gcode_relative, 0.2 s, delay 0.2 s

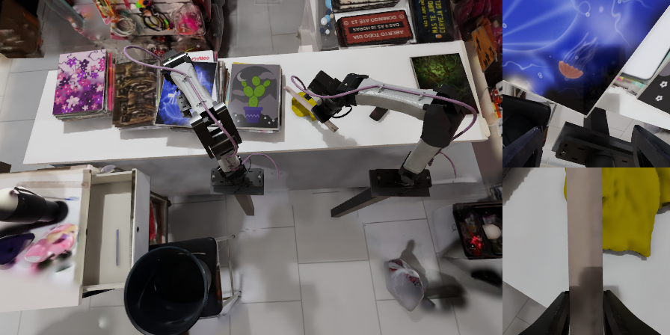R 225 -2 113, 19 14 -97, 66 -75 2, 22. L 204 436 175, -7 -2 -100, 42 -91 -1, 61. Camera -250 195 1048, 27 6 -96, 2 -100 -5

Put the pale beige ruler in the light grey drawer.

T1 G91 G1 X0.3 Y0.5 Z1.4 A-0.1 B-0.3 C-0.3 S11.3
T2 G91 G1 X7.1 Y-18.2 Z0.2 A-0.4 B-0.2 C1.0 S61.4
